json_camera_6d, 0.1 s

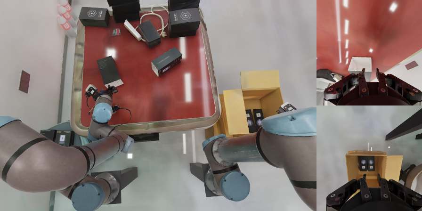R 659 82 939, 3 5 100, -100 5 3, 40. L -305 -97 994, -22 -44 87, -92 38 -4, 40. Camera 1008, -4 -28 -96
{"right": {"position": [0.659, 0.082, 0.939], "rotation": [0.044, 0.997, -0.055, -0.998, 0.046, 0.031], "gripper": 0.040}, "left": {"position": [-0.305, -0.097, 0.994], "rotation": [0.314, 0.811, 0.494, -0.923, 0.383, -0.042], "gripper": 0.040}}

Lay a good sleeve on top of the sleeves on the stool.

{"right": {"position": [0.659, 0.082, 0.939], "rotation": [0.044, 0.998, -0.055, -0.999, 0.045, 0.030], "gripper": 0.040}, "left": {"position": [-0.307, -0.099, 1.019], "rotation": [0.310, 0.813, 0.493, -0.925, 0.377, -0.040], "gripper": 0.040}}
